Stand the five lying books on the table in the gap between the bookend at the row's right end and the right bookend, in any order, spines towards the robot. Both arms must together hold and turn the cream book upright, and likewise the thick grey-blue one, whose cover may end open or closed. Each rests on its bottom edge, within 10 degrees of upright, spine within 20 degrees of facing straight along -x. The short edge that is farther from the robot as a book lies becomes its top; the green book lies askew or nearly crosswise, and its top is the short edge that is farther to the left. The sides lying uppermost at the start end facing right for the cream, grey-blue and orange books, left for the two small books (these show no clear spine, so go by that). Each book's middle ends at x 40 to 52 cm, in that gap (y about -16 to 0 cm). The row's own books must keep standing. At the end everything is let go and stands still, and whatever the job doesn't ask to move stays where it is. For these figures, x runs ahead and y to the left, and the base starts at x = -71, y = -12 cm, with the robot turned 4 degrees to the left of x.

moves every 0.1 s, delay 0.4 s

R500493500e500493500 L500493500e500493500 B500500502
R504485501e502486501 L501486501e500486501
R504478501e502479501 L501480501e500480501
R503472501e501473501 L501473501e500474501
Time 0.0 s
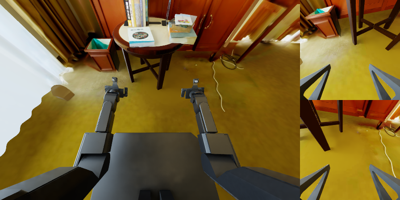C561 R576631349511553584599486496099e579607231 L441629351492552585599516500099e433607233

R502468501e500469501 L501469501e500469501
R502464501e500465501 L501465501e500465501
R502460501e501461500 L502462501e501461501
R501457501e500457500 L501457502e501458500
R501457502e500454500 L501455502e501454500
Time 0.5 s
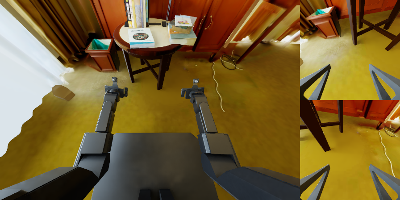C560 R576630353510553584599486497099e580606235 L441628353491552585599516500099e434606235

R502457502e499450500 L501456502e502450500
R503457501e498446500 L502456503e503446500
R502456502e497442499 L503456503e504442500
R502456502e496439499 L503455503e505439500
R501456502e495435499 L503454503e506435499
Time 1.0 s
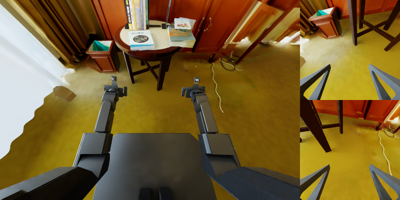C560 R578626351510554583599486497099e583605234 L442625352491553584599515501099e435605234

R502462503e494438499 L503460504e507438499
R502469503e492442499 L503467504e508442499
R502467503e492438499 L503466504e508438499
R502470502e492441499 L502470503e508441499
R502467502e491437499 L503466504e509437499
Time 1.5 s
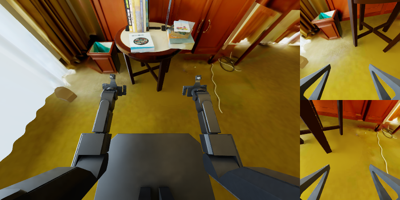C561 R578621347511554583599486495099e582604230 L442620349492554584599515500099e433604232

R502470502e492440499 L502469503e509440499
R502466503e491436499 L502465504e509436499
R502469502e492439499 L502468504e508439499
R502472503e492442499 L502470504e508442499
R502468503e492438499 L502467504e508438499
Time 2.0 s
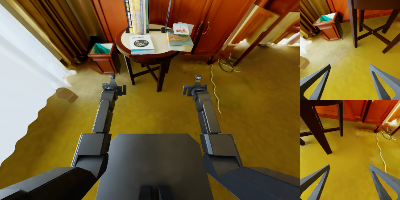C560 R578622350510554584599486497099e585606233 L442621350490553584599515501099e435606233

R502470502e492441499 L502470503e508441499
R502466502e491437499 L502466504e509437499
R502470502e492440499 L502469503e508440499
R502466503e492436499 L502464504e508436499
R502469502e492439499 L502468504e509439499
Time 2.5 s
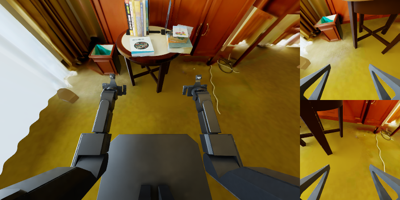C561 R577624347510554584599486497099e583607230 L441623347491553584599515501099e433608231

R502472503e491442499 L502470504e509442499
R502468503e491438499 L502466504e509438499
R503470502e492441499 L502470503e509441499
R502466502e492437499 L502466504e509437499
R503470502e492440499 L502469503e509440499
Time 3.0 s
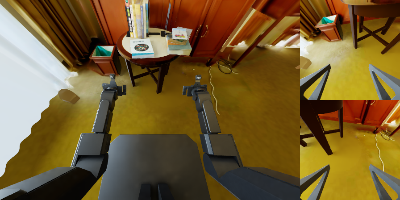C561 R575622350511554584599486496099e581605233 L440621351492553584599515500099e431605234

R502466502e491436499 L502464504e509436499
R503469502e491439499 L502467504e509439499
R502472503e491442499 L502470504e509442499
R503468502e492438499 L502466504e509438499
R502471502e492441499 L502470503e509441499
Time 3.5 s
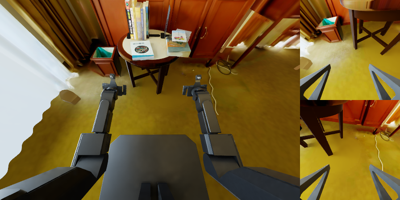C561 R576623350510554584599486498099e583606233 L440622349490553584599515502099e433606232

R502467502e491437499 L502466504e509437499
R503470502e492440499 L502469503e509440499
R503466502e491436499 L502464504e509436499
R503469502e492439499 L502468504e509439499
R503472503e491442499 L502470504e509442499
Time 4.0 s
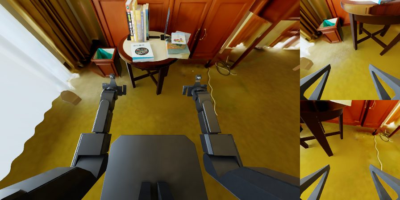C561 R576622347512554584599486495099e581605230 L441621350492553584599515499099e431605233

R502468503e491438499 L502466504e509438499
R502471502e492441499 L501470503e509441499
R502466502e492437499 L502466504e509437499
R502470502e491440499 L501469503e509440499
R502466502e491436499 L502464504e509436499
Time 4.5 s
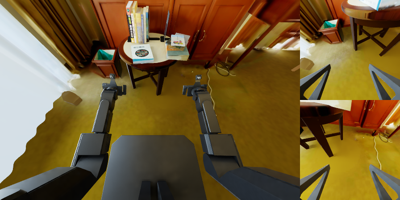C560 R576621348510553584599486497099e583605231 L441620348491553584599515501099e433605231

R503469502e491439499 L502468504e509439499
R503472503e491442499 L502470504e509442499
R503468502e491438499 L502466504e509438499
R502471502e492441499 L502470503e509441499
R502467502e492437499 L502466504e509437499
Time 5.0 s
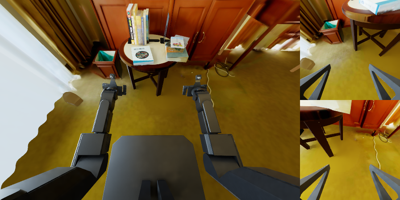C560 R577623347511554583599486496099e582606231 L441622349492553584599515500099e432606232

R502470502e491440499 L502469503e509440499
R502466502e491436499 L502465504e509436499
R503469502e491439499 L502468504e509439499
R503472503e492442499 L502470504e509442499
R503468503e491438499 L502467504e509438499
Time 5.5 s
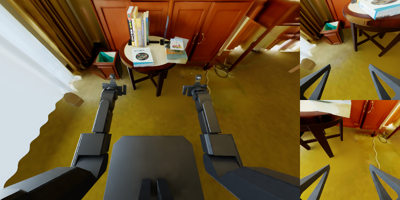C560 R574620345511554584599486496099e579603228 L438619347492553584599515500099e429604230

R502471502e492441499 L501470503e509441499
R502467502e492437499 L502466504e509437499
R502470502e491440499 L501469503e509440499
R502466502e491436499 L502465504e509436499
R503469502e491439499 L501468504e509439499
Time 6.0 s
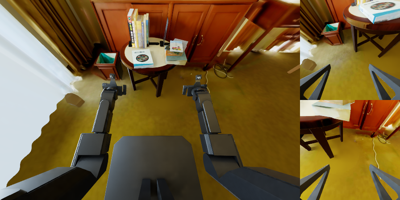C560 R578622350510553584599486496099e584606233 L442621351491553584599515501099e434606234

R503472503e491442499 L502470504e509442499
R503468503e491438499 L502467504e509438499
R502471502e492441499 L501470503e509441499
R502472502e492443499 L502472504e509443499
R502475502e492446499 L501475503e509446499
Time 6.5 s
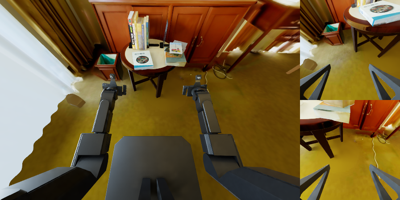C560 R577622352511554584599486496099e583606235 L442621353491553584599515501099e433606236

R503479502e492449499 L502477503e508449499
R503482501e492452499 L501481502e508451499
R503483500e493454499 L500484502e507454499
R503482500e493457499 L500484501e507457499
R502483500e493460499 L500484501e506460499
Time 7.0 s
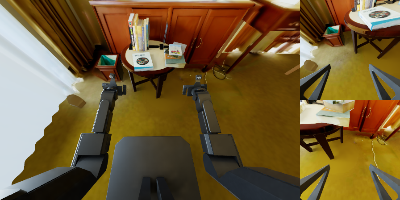C560 R573621349510553584599486496099e579604232 L438619350492552585599515501099e429604232

R501483500e494463499 L501483501e506463499
R499484500e494466499 L501483501e506466499
R499483500e495469499 L500483501e505469499
R500483500e496471499 L499482500e503471499
R500483500e497474499 L499482500e502474499
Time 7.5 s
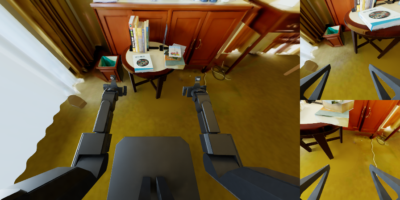C561 R579625348511553584599486496099e584605230 L442624349491552585599516500099e434606231

R501483500e498477499 L499482500e501477499
R500484500e499480499 L501484500e501480500
R500484500e499482500 L501485500e501482500
R500487500e500485500 L501488500e501485500
R500490500e500488500 L501491500e501488500
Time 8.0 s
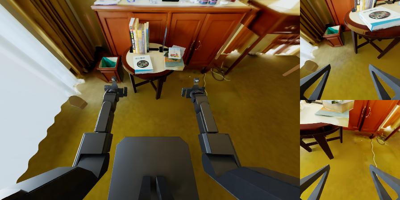C560 R580633348511553584599486496099e584610230 L444632349491552585599516501099e437611231

R500493500 L501493500
R499496500 L501496500
R499498501
R499498501
hold
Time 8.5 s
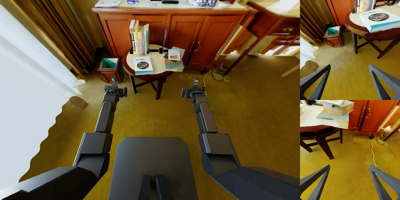C560 R579630346510553584599486497099e583607228 L442629346491552585599516501099e436607228

R498494497500498500500 L500496495500501500500
R497489493 L500492490500502499500
R494475483501495501500 L500481479500505499500
R491466474500492503500 L500473468500508498500
R493453466501490502500 L496463459501509499500
R495443465502489501500 L495457456501510500500
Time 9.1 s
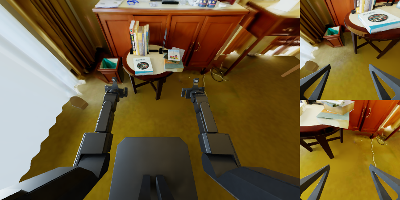C560 R578631345510555583599486498099e583607227 L443629346492553585599515500099e435607227

R491439463502488502495 L499453454502511499500
R490440463502488502496 L499453454502511499500
R491441462502489501500 L499454453501511499495
R490442462501489501500 L500454453501511500495
R489443461501488502500 L501454453501511500495
